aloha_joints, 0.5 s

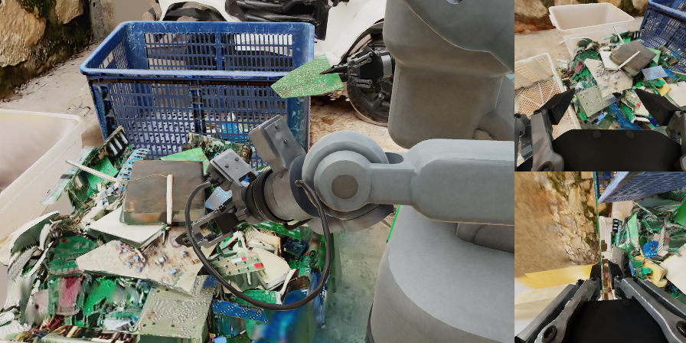R joints -137 49 45 120 115 -12 -35, 261 -248 369, 88 46 -14, -14 -4 -99, 13. L joints 122 -72 -71 -135 -25 30 34, 287 326 354, 75 -24 -61, -28 -96 4, 101. Camera -33 914 859, 31 -79 -53, -93 -37 0
[2.121, -1.259, -1.241, -2.352, -0.432, 0.531, 0.593, 1.00, -2.386, 0.855, 0.786, 2.099, 1.999, -0.208, -0.613, 0.12]

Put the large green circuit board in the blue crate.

[2.121, -1.259, -1.241, -2.352, -0.432, 0.531, 0.593, 1.00, -2.360, 0.882, 0.903, 2.242, 2.252, -0.112, -0.359, 0.00]
